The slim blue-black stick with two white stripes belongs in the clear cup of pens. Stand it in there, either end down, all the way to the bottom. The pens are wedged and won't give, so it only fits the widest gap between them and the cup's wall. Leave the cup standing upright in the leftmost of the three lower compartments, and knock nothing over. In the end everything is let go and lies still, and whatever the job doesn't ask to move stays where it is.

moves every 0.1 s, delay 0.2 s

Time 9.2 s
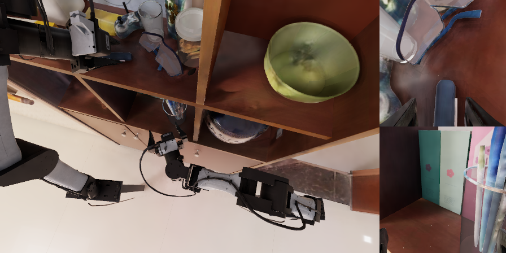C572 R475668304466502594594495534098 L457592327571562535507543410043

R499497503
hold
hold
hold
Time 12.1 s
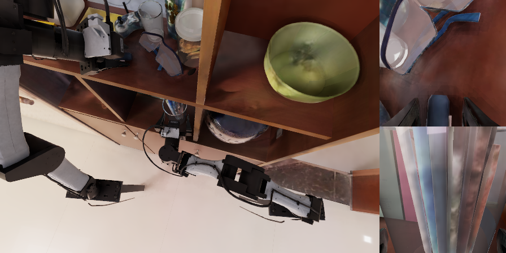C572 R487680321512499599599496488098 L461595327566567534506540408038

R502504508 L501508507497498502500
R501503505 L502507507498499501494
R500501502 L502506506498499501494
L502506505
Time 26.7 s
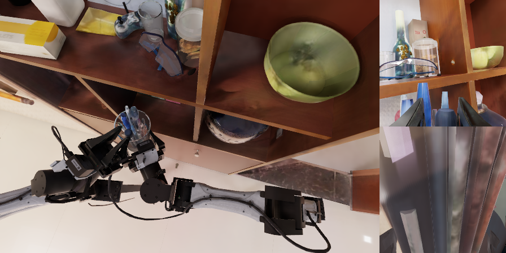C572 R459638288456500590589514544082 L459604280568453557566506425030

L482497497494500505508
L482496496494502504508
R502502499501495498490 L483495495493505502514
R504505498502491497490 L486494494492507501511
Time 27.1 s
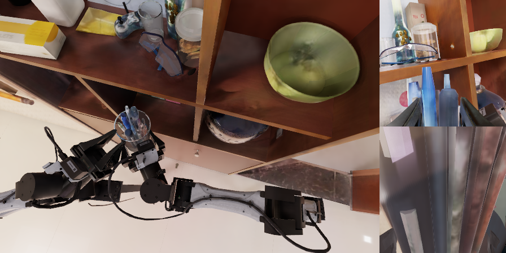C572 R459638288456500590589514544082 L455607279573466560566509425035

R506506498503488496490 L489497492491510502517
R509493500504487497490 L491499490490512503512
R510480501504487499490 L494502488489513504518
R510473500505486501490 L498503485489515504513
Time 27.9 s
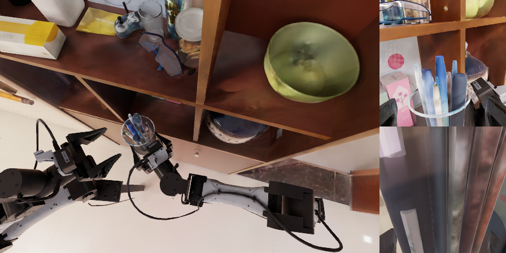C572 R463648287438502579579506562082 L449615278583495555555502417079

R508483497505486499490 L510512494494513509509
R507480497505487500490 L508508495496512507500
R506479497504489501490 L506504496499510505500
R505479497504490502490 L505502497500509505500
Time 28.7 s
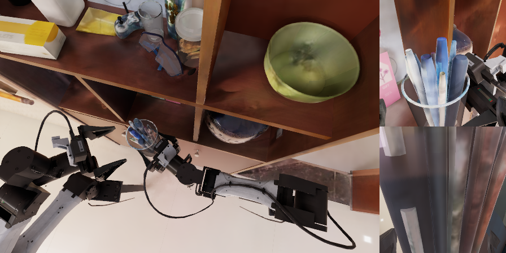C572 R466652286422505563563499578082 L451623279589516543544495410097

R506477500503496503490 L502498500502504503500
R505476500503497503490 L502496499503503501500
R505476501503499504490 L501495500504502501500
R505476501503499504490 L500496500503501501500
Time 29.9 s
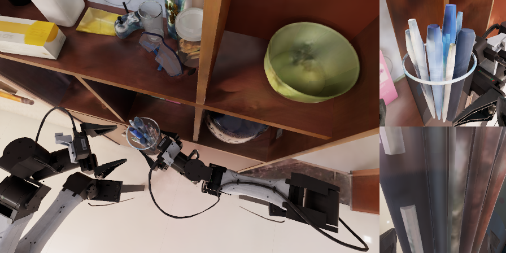C572 R468646286418501558558498582082 L452624279591519538539497408097

R499504500
R499504500
R499504500
R499504500
R499503500
R499503500 L508500508501497498500
R499503500 L515500516503494497500
R500502500 L521510518500494498500
R500502500 L522525521494493501500
R500502500 L522528520493493502500
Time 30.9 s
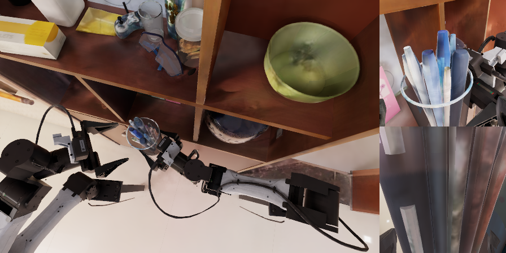C572 R468646286418501558558497582082 L456619280592512537537504407097

R500502500 L519526517494494502500
R500502500 L514522513495494502500
R500502500 L510522510495495502500
R500502500 L508521507495497502500
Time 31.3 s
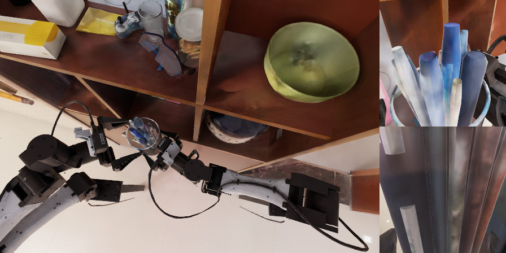C572 R468646286418501558558497582082 L463623284592513538538501407097

R500502500 L507521506495497502500
R500502500 L507520504496498502500
R500502500 L507519503496499502500
R500502500 L506518502496499502500
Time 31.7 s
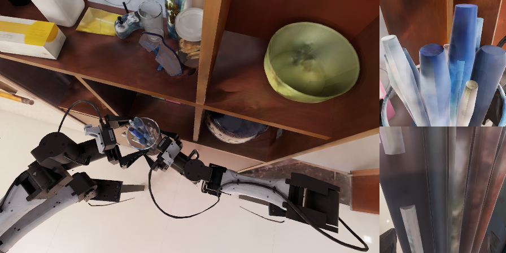C572 R468646286418501558558497582082 L466626286591515539539500408097

L506519502496499502500
R500502500 L504517501496499502500
R500502500 L502515501497498502500
L501512500497498501500
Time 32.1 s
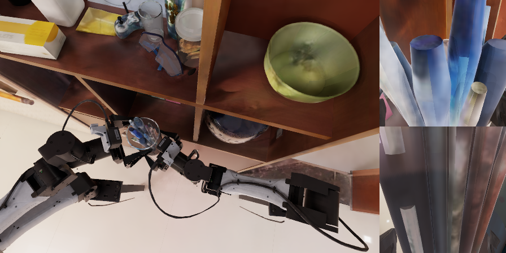C572 R468646286418501558558497582082 L468628287591517537538499408097

L501511500497498501500
L500512501497498501500
L500512501497498501500
L500509501
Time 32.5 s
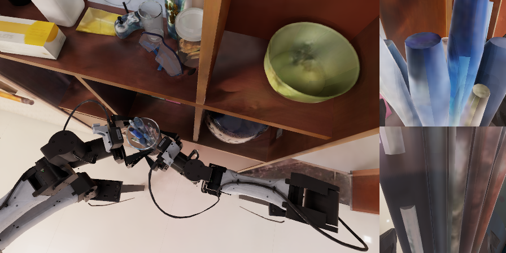C572 R468647286418502558558497582082 L468629287591518537538499408097

L500504500
hold
hold
hold
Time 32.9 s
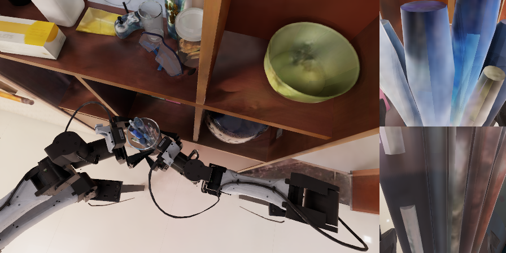C572 R468647286418502558558497582082 L468632287590519538540497408097

hold
hold
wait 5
L500500500500500500473
L500500500501500500473
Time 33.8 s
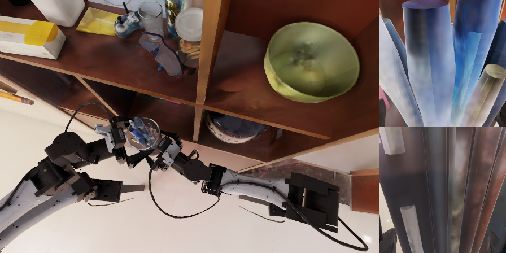C572 R468647286418502558558497582082 L468632287590519539540497408097

L499500502501499500483
L499500502501499500483
L499500502500499500483
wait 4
R499500500500500500517
R499500500500500500517
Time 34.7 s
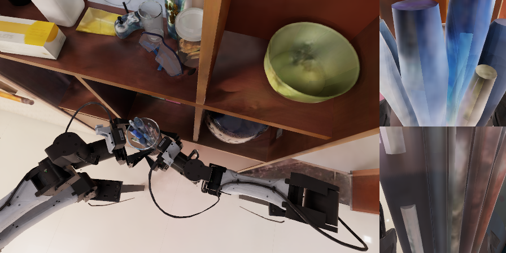C572 R468647286418502558558497582082 L468632287591519538539497408088

R499499500500500500513
hold
hold
L501499498
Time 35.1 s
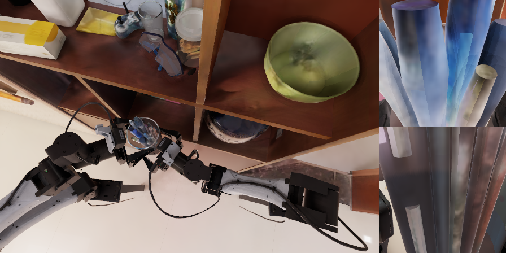C572 R468647286418502558558497582098 L468632287590519539540497408088

R504499497
R508498494500500501500
R514498490
R518493488501501502500
R524487483501501503500 L486504505500498500490
R528481478501501505500 L473509509500496500490
R526481478501501504500 L471513508499497501490
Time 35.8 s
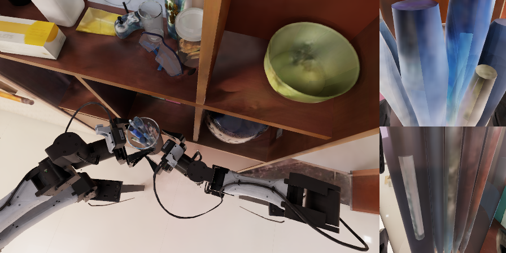C572 R472652284419505558558496581098 L467632288590520540541497409088

R527485477501500503500 L471508505501498499490
R530489476 L470507506502497498490
R526490479 L475509504501498499490
R516488486501501503500 L475509503501497499490
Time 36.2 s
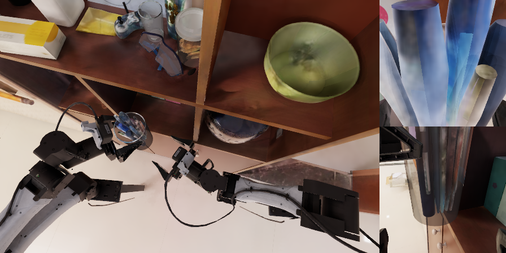C572 R480651279418504557557496582098 L456635293585518550551496414088

R509487493501501503500 L472508503502496499490
R507487496501501503500 L479507501502498499490
R506487496501501503500 L479507500502498499490
R505486496501501503500 L475510501502496499490
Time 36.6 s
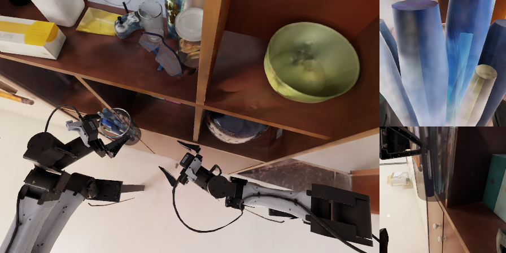C572 R484651275418504557557496582098 L443638297577516562563496422088

R505486496501501503500 L481508500
R504488496 L481508498502498500490
R502495497 L477508499502496500490
R501500499 L468509504504492501490
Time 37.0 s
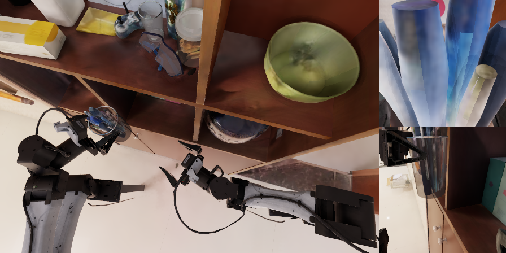C572 R485648275418502558558497582098 L435640300571515569570496429088

L468507506505492501490
L476506504504495501490
L478505508503496502490
L476506514502494502490
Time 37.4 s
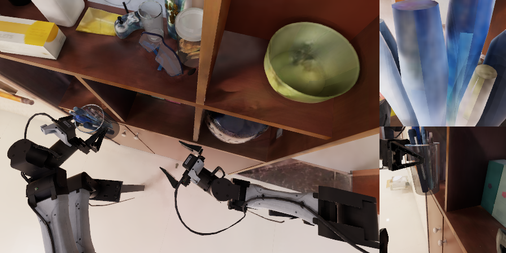C572 R485648274419501558558497581098 L422642303558513580581498442088

L470508519501492502490
L478508514500494500490
L479510517499493500490
L477510522499492500490
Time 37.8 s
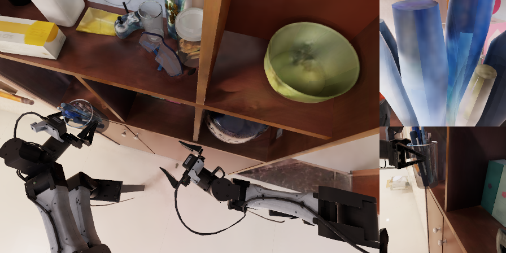C572 R485648274419501558558497581098 L411643308547512587588502452088

L471512528497489498490
L470517532494487496490
L470518533494487496490
L474517529494488496490
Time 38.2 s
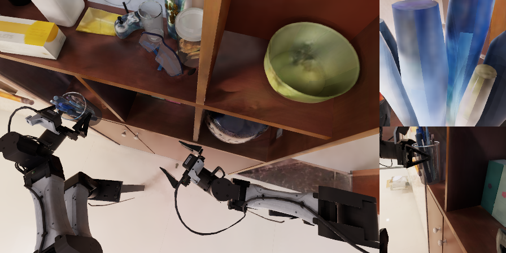C572 R485648274419501558558497581098 L404644315541510591591506458088

L477515530495489497490
L477512533497489497490
L478507531498490498490
L476507533498490498490
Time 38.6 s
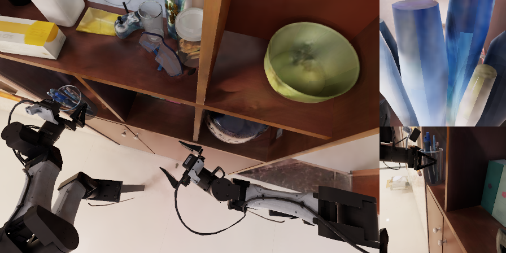C572 R485648274419501558558497581098 L396651325531514594595501469088

L475504536500491499490
L475504537500491499490
L479510535499492498490
L483511532499493498490
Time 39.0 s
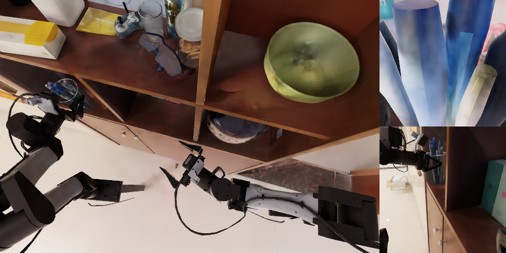C572 R485648274419501558558497581098 L388656335522516596598500478088

L486510526499494498490
L494510519499496499490
L500508514
L502506511
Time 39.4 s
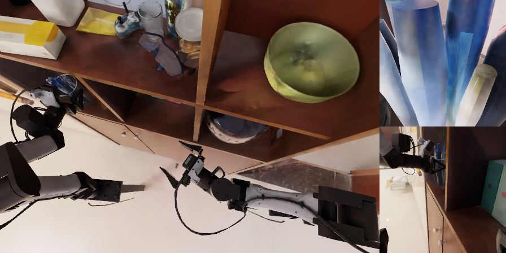C572 R485648274419501558558497581098 L383662343515518597599498485088

L501507509499500499490
L501507507
L502506507
L502505507500501499490
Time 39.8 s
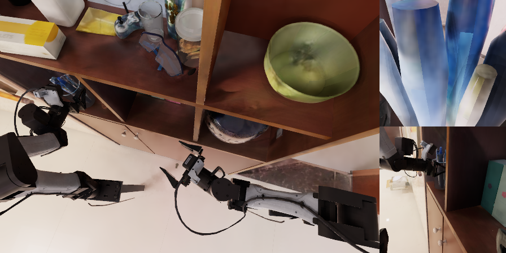C572 R485648274419501558558497581098 L383665345514519597599497486088

L502503506
L502503505
L502505504
L502506504499501498490
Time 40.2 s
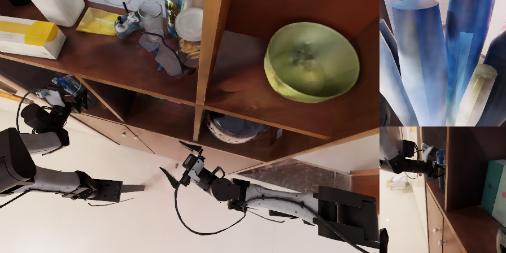C572 R485648274419501558558497581098 L383667345514520597599497486088

L502506503
L502506502498500498490
L502506502498500498490
L502506502498501498490
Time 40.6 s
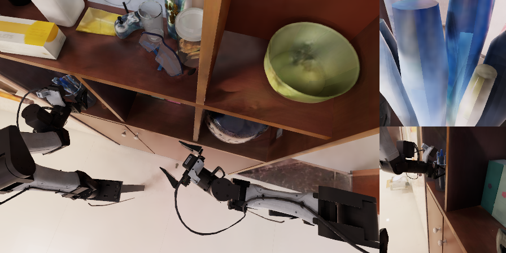C572 R485648274419501558558497581098 L383667346514519597599498486088

L502506502498501498490
L502506501498500498490
L502506500498500498490
L502506499497500498490
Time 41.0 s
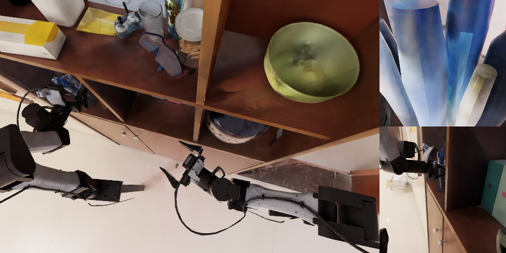C572 R485648274419501558558497581098 L383667347515518597599498486088

L502505499498500498490
L502505499
L501505499
L501505498
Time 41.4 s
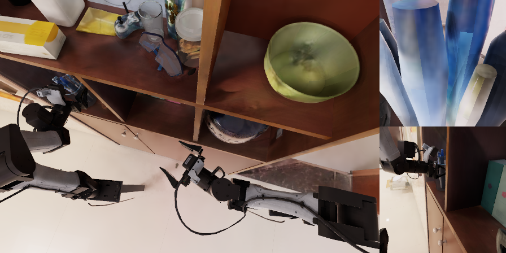C572 R485648274419501558558497581098 L383667347514518597599498486088

L502505498
L502505498
L502505498498501499514
L502505498498501499511
L501502498499501500508
L498486502505501504500
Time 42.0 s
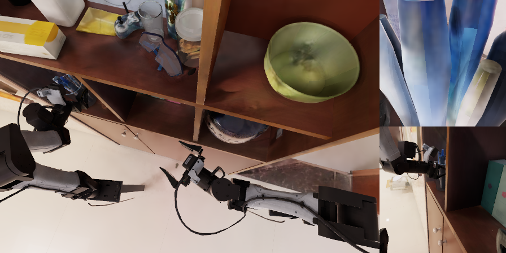C572 R485648274419501558558497581098 L384670346515521597599494486093

L498483502506501504500
L498484502506501504500
L498485496505501504500
L498490490503501503500
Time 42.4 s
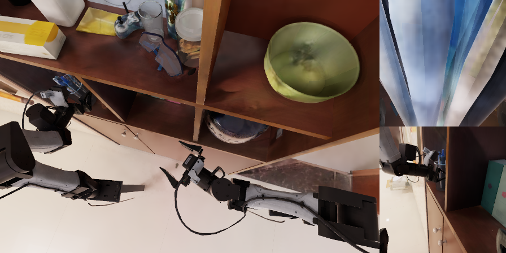C572 R485648274419501558558497581098 L384672346516523596599492486097

L499495482500502501500
L498501476497502500500
L496494471
L495488470
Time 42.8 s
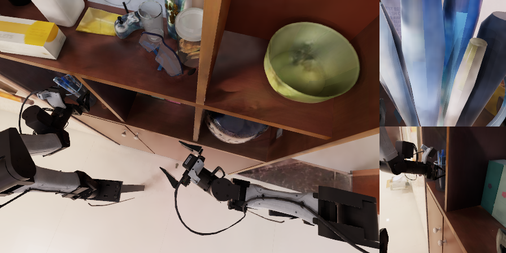C572 R485648274419501558558497581098 L384669342517522596598492484097

L495485473502501502500
L494481470503500503500
L491479465503499503500
L493482475503500504500
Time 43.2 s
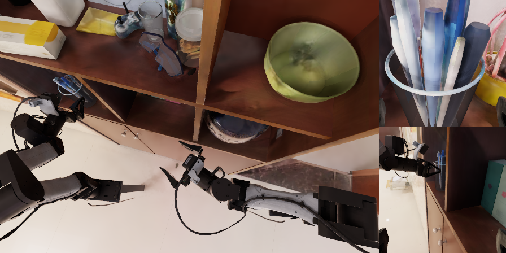C572 R485648274419501558558497581098 L382664333516522596599491485097

L499491488503502503500
L502503496
L500505497
L498506497
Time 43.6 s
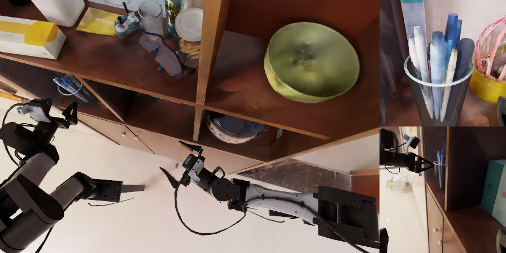C572 R485648274419501558558497581098 L381658327516519597599495485097

L498506498
L499506499
L499505499
L499503499
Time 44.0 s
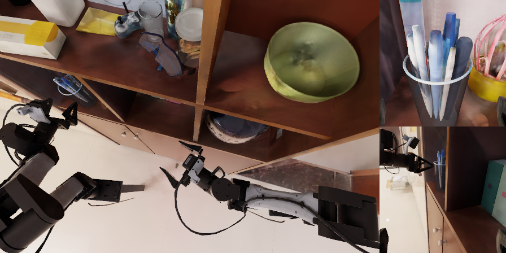C572 R485648274419501558558497581098 L381659326516519597599495484097

hold
hold
hold
hold
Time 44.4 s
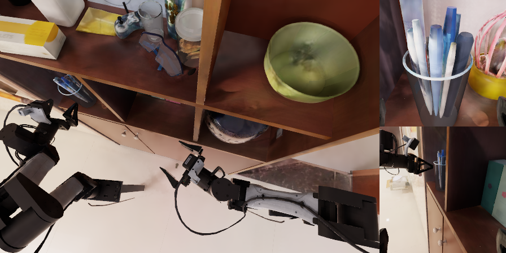C572 R485648274419501558558497581098 L381659326516519597599495485097

hold
hold
hold
hold
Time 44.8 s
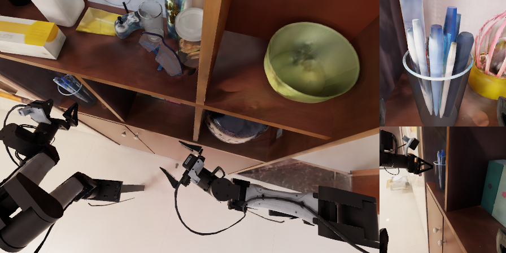C572 R485648274419501558558497581098 L381659326516519597599495485097

hold
hold
hold
hold
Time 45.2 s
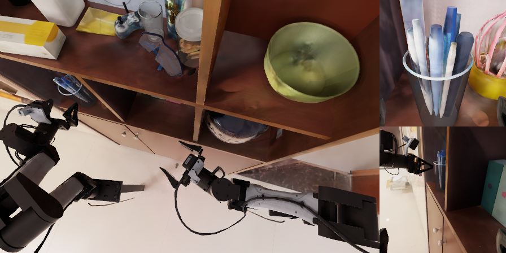C572 R485648274419501558558497581098 L381659326516519597599495485097

hold
hold
hold
hold
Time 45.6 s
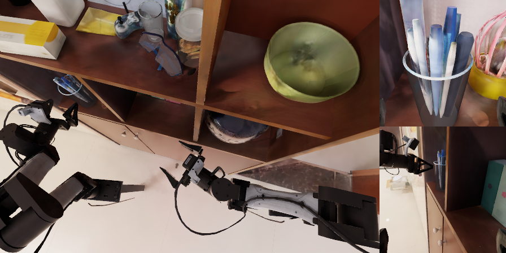C572 R485648274419501558558497581098 L381659326516519597599495485097

done
